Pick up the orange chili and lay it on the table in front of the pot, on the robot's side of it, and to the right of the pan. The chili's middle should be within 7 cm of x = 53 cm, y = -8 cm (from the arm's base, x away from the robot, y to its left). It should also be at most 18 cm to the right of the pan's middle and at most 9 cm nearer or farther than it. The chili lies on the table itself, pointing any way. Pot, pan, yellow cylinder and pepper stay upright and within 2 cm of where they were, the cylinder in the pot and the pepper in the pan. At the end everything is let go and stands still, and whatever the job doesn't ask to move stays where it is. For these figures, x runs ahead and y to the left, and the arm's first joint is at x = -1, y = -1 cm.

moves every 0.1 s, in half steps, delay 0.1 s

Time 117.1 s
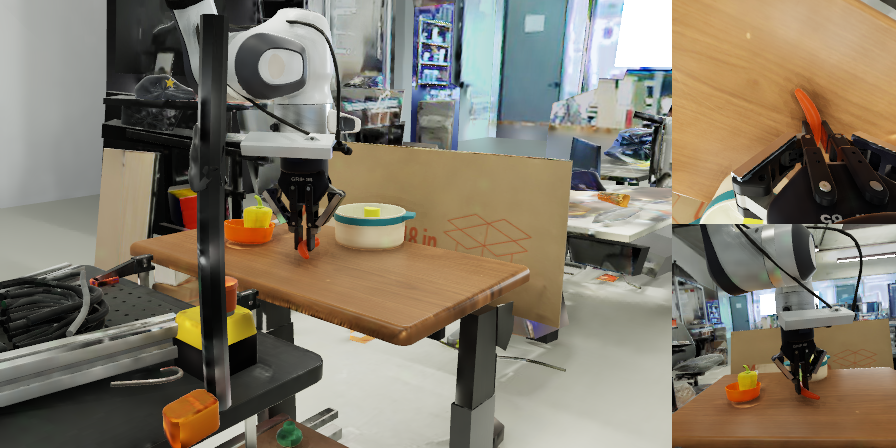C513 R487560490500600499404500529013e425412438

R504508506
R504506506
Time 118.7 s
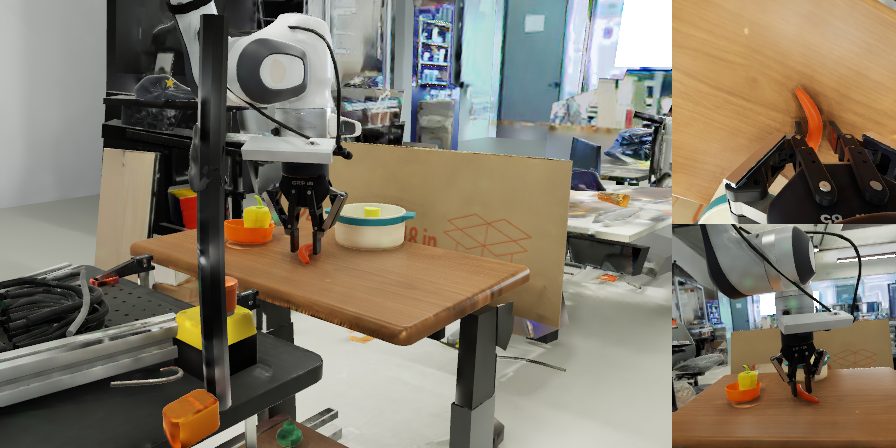C513 R487561491500600500405500530039e426413439

R500500500500500500506
hold
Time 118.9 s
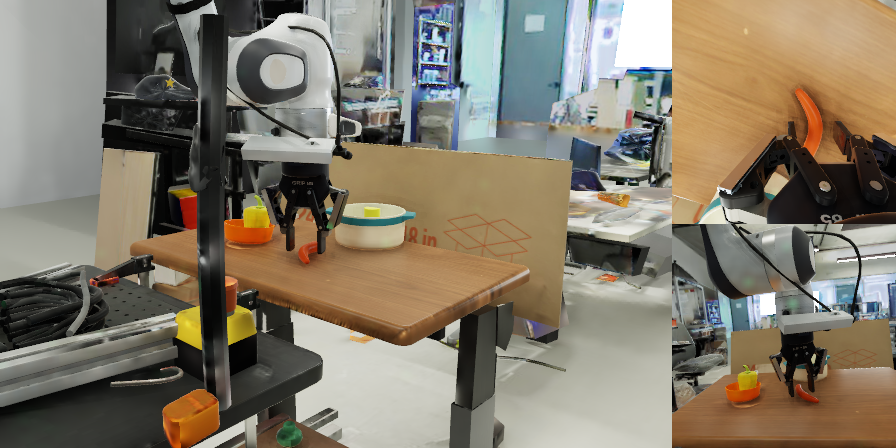C513 R487561491500600500405500530045e426413439

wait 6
R500464500
R500430500
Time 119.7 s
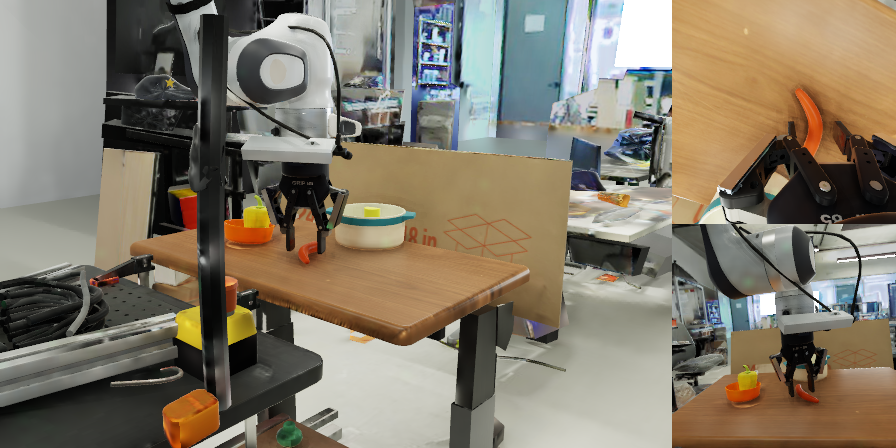C513 R488561491500600500405501530045e426413439

R498386499
R492352494
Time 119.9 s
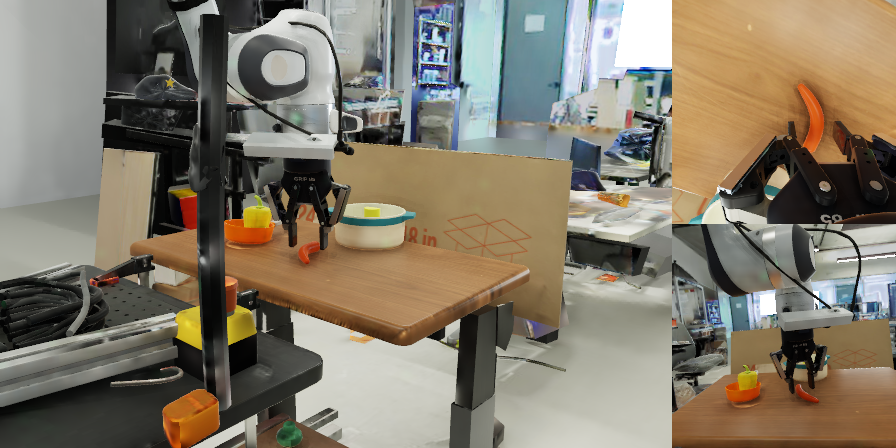C513 R489558492501600500405501530045e425412438

R487330490
R482324486
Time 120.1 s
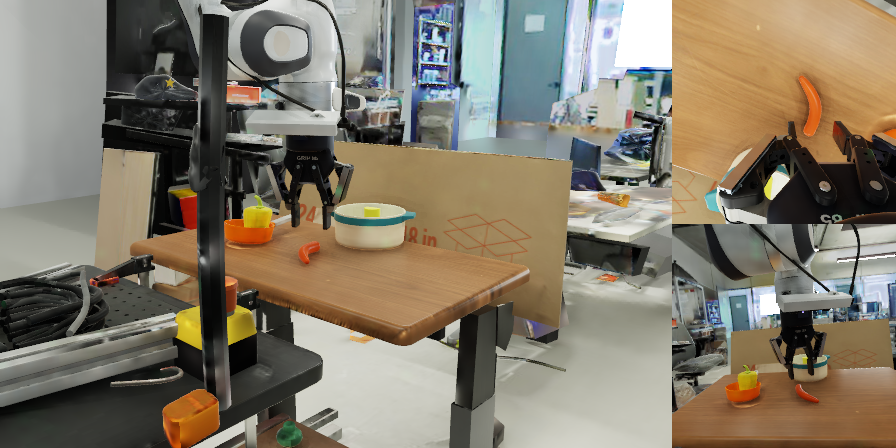C513 R490549493501600500405501530045e421408434

R480372485
R478424485
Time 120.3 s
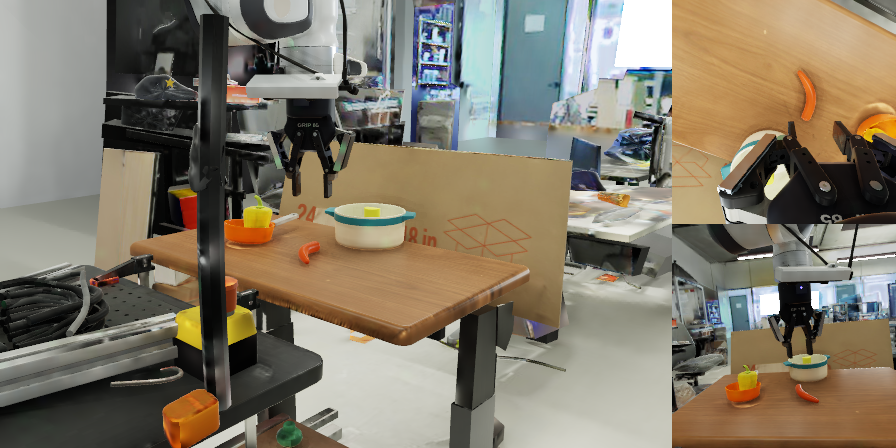C513 R490537493502600501405502530045e416404430

R480470485
R479496487498500506500
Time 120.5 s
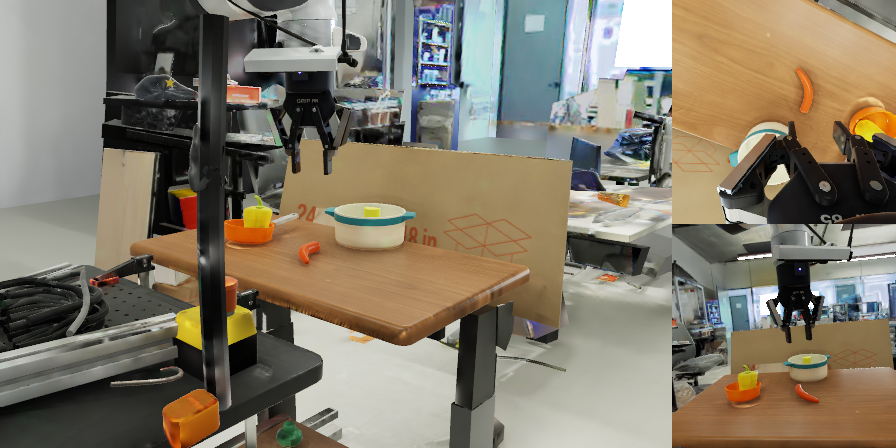C513 R490530493502600501405502530045e412402427

R479502487498500506500
R481502488
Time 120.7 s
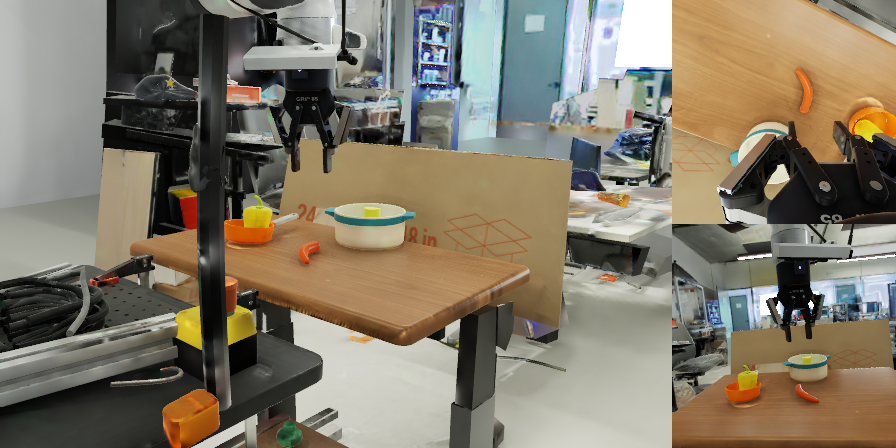C513 R489530492502600501405501530045e412402427

R484498491
R487496495
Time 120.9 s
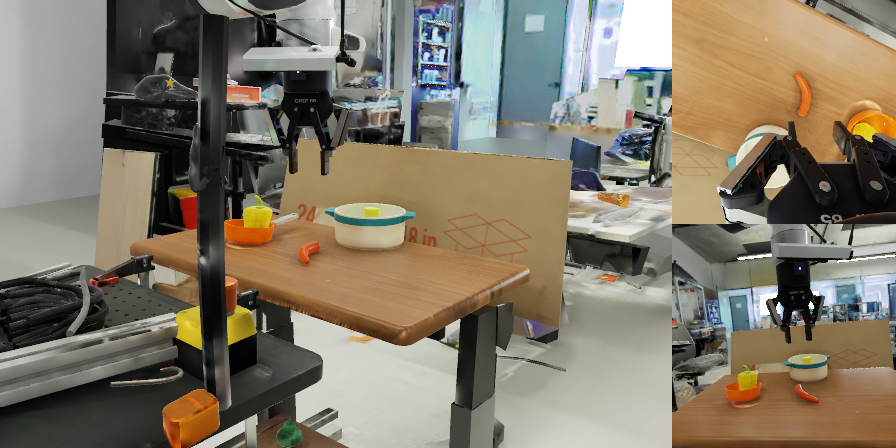C513 R489531492501600500405501530045e412402427

R493494497
R494492498
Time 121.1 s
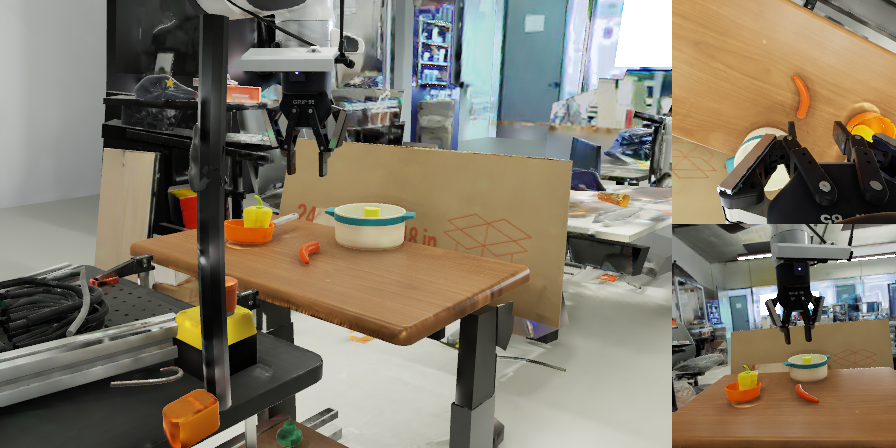C513 R488531491500600499405500530045e412402427

R496492498
R496494500
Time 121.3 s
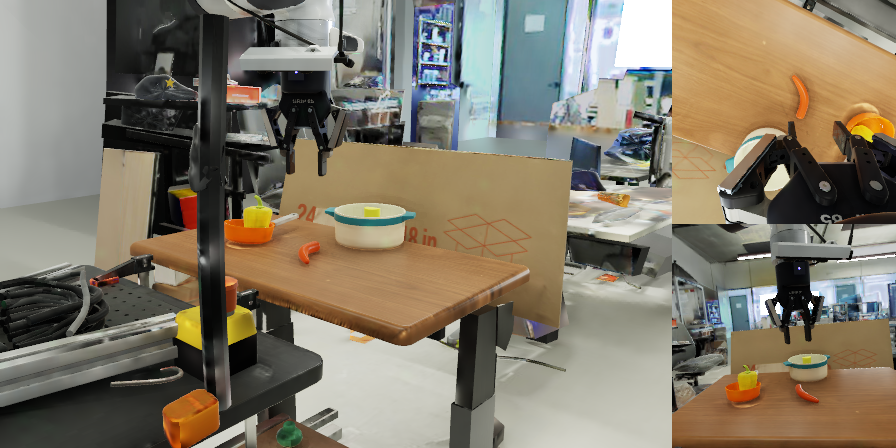C513 R488530491500600499405500530045e412402426

R497496501
hold
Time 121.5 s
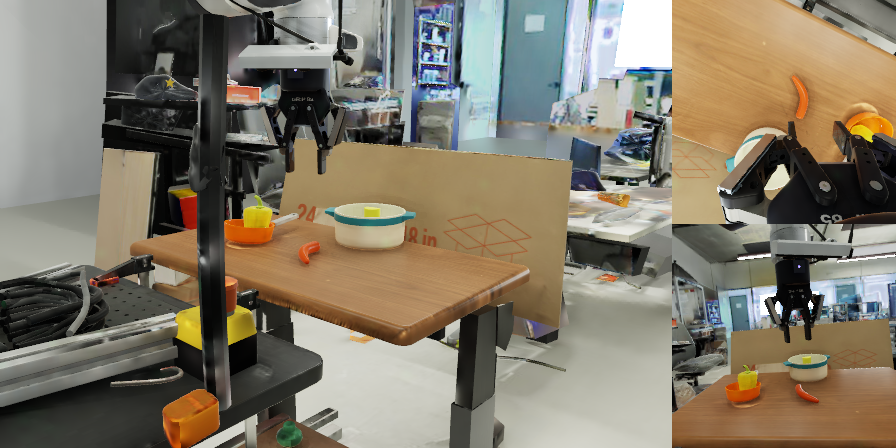C513 R487530491500600500405500530045e411401426

hold
hold
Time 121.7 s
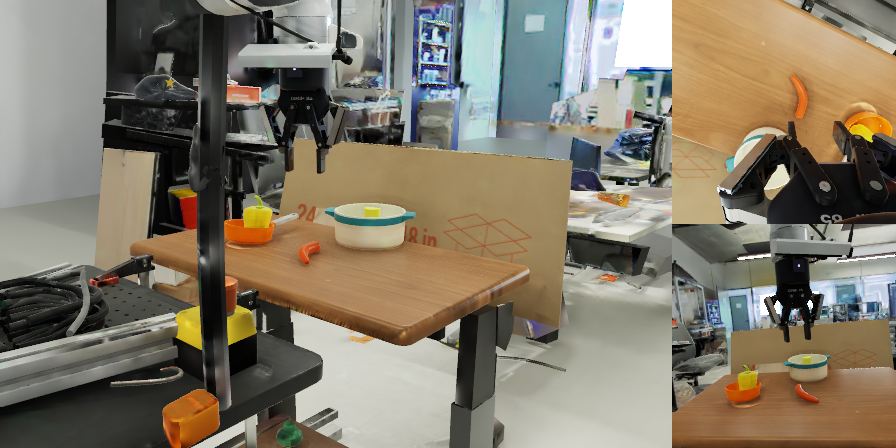C513 R487530491500600500405500531045e411401426

hold
hold
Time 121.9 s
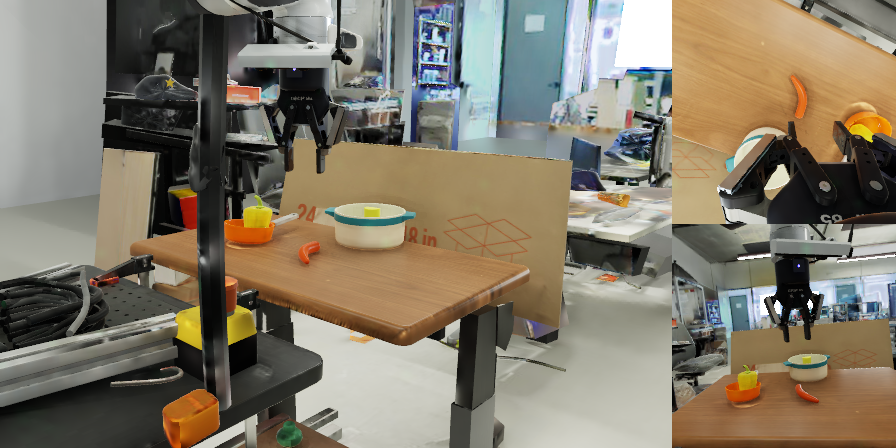C513 R487530491500600500405500531045e411401426

hold
hold
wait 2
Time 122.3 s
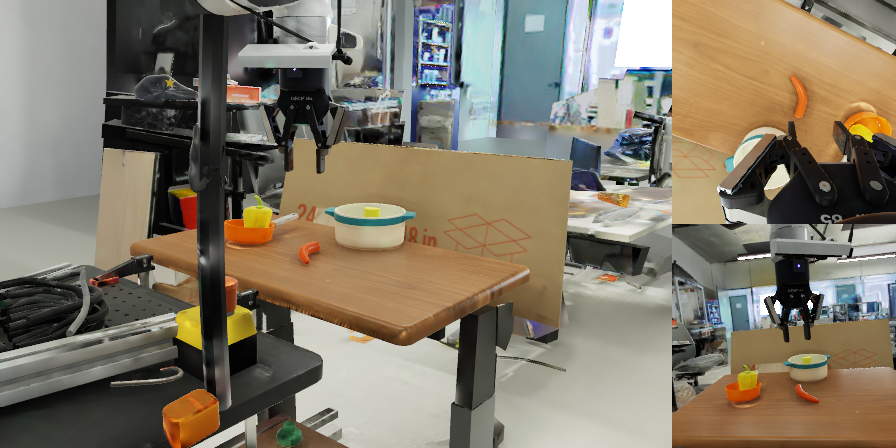C513 R487530491500600500405500530045e411401426

hold
hold
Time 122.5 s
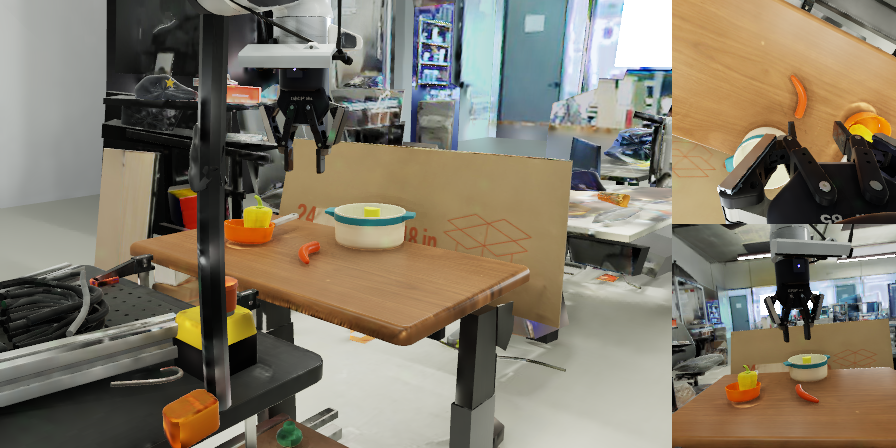C513 R487530491500600500405500530045e411401426

hold
hold
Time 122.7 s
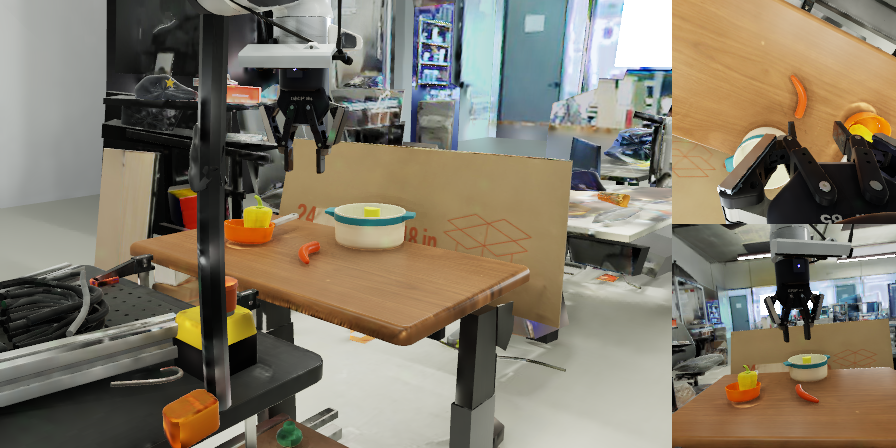C513 R487530491500600500405500530045e411401426

hold
hold
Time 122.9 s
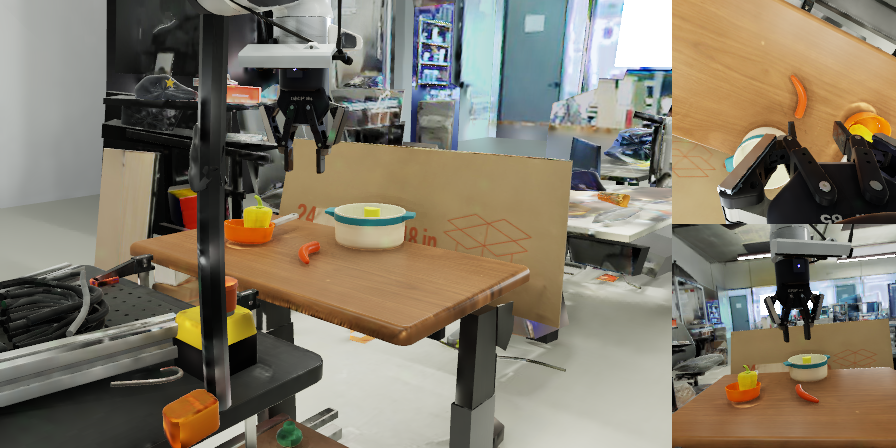C513 R487530491500600500405500530045e411401426

done
